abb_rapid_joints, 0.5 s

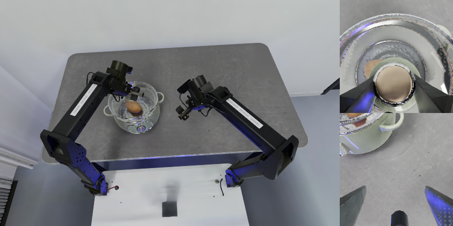R joints 33 80 76 -54 -3 -9, 294 -104 215, 38 35 -85, 67 -74 0, 74. L joints -21 97 95 -60 1 0, 380 139 214, 39 -20 -90, -40 -92 2, 44. Camera -125 -25 929, 48 -1 -88, -6 -100 -2
T_ROB_R: MoveAbsJ [33.4,80.2,76.5,-53.7,-3.4,-8.7], vmax, fine, tool0;
T_ROB_R: g_MoveTo 73.8;
T_ROB_L: MoveAbsJ [-21.5,96.9,95.5,-60.4,0.8,0.0], vmax, fine, tool0;
T_ROB_L: g_MoveTo 43.6;

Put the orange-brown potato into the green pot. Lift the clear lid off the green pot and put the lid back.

T_ROB_R: MoveAbsJ [33.2,80.1,76.5,-53.7,-3.6,-8.7], vmax, fine, tool0;
T_ROB_R: g_MoveTo 75.1;
T_ROB_L: MoveAbsJ [-21.6,97.0,95.2,-60.1,-1.2,-0.4], vmax, fine, tool0;
T_ROB_L: g_MoveTo 0.0;
